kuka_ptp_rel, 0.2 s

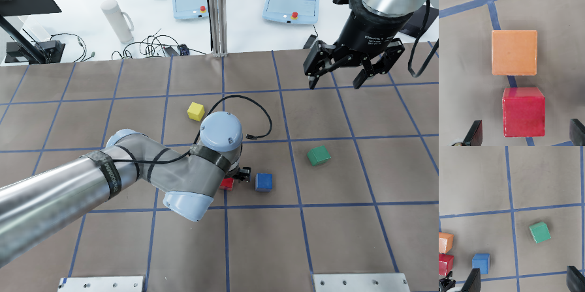R joints 90 -87 88 -92 -91 4, 517 -245 341, 0 -2 -100, -6 -100 2, 87. L joints -120 -109 -113 -47 90 -14, 397 -3 72, 0 0 -100, -25 -97 0, 88. Camera 223 -13 694, 41 4 -91, -2 -100 -5

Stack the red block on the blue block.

L: PTP_REL {A1 0.03, A2 0.04, A3 -0.14, A4 0.09, A5 0.00, A6 0.03}
L: GRIP(87.4)
